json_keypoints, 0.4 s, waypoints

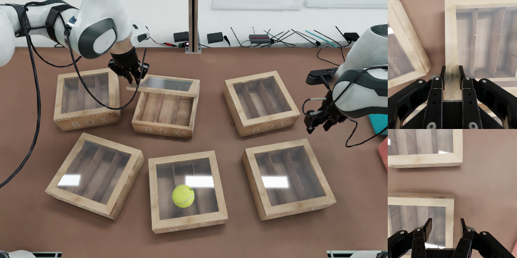R 409 -400 187, -6 1 -100, 18 -98 -2, 55. L 600 209 203, 8 -2 -100, -17 -99 1, 24. Camera -4 1 881, 51 0 -86, 0 -100 0
{"right": {"points": [416.5, -402.1, 307.0, 402.6, -363.4, 188.1, 416.3, -437.4, 186.2]}, "left": {"points": [590.0, 212.0, 322.3, 596.1, 187.5, 202.9, 603.8, 231.4, 202.6]}}

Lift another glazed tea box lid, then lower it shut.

{"right": {"points": [536.3, -395.9, 254.6, 560.1, -351.2, 139.6, 577.5, -423.9, 139.2]}, "left": {"points": [525.6, 223.5, 268.1, 564.6, 210.1, 154.9, 567.9, 230.2, 155.5]}}
